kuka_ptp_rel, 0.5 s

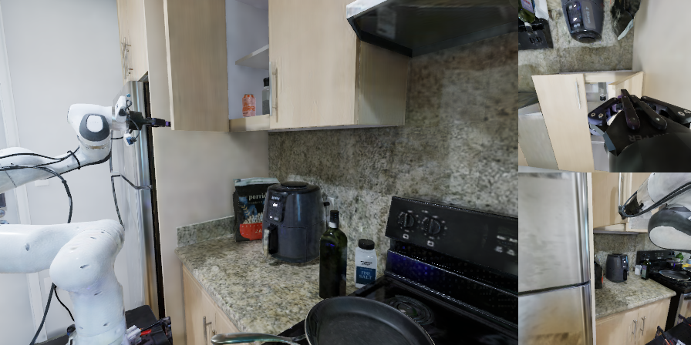R joints -24 -82 50 -132 13 146 36, 336 344 614, 99 -13 -9, 13 99 0, 0. Camera -46 -740 552, 61 78 -13, 79 -62 -2

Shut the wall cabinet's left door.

PTP_REL {A1 1.54, A2 3.95, A3 -3.40, A4 -5.29, A5 -0.63, A6 7.17, A7 -4.22}
